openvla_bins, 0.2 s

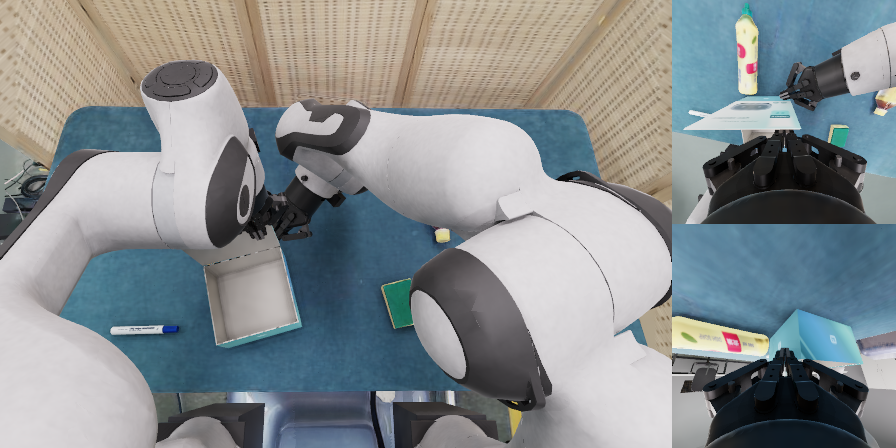R -136 32 806, -59 71 38, 66 70 -27, 1. L -132 11 645, 3 44 90, 95 -29 10, 1. Camera 856, 1 -36 -93

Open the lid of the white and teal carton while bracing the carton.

128 129 128 128 128 128 0 124 116 133 139 125 130 0
